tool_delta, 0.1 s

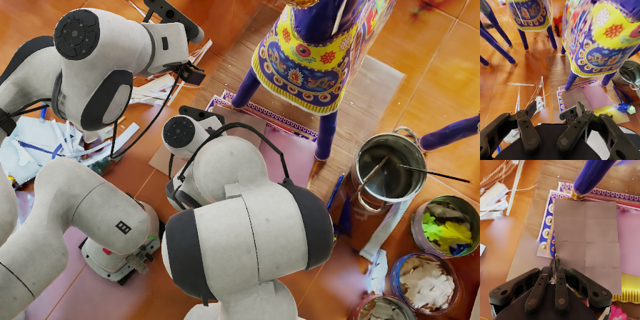R -114 1143 362, 5 98 18, 96 0 -26, 9. L -117 793 457, 30 87 38, 76 3 -65, 88. Camera 1190, 0 96 29, 100 0 0

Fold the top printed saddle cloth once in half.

R498503499500500500492
